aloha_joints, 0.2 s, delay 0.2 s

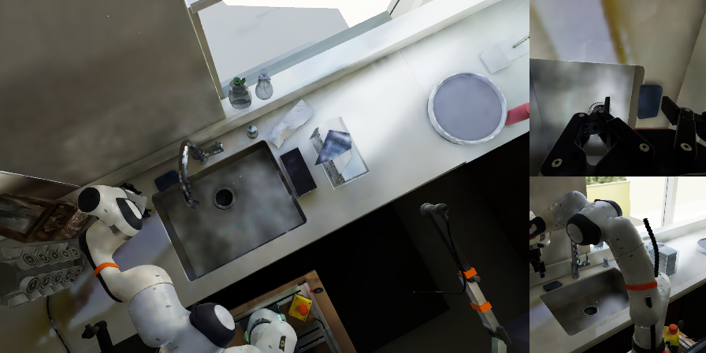R joints 32 28 -17 -93 5 119 98, 649 198 162, 1 -6 -100, 100 9 1, 75. Camera 384 -181 1332, 13 -6 -99, -44 -90 0
[0.557, 0.488, -0.291, -1.621, 0.083, 2.068, 1.719, 0.85]

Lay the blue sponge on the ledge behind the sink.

[0.561, 0.480, -0.291, -1.624, 0.054, 2.043, 1.755, 0.85]
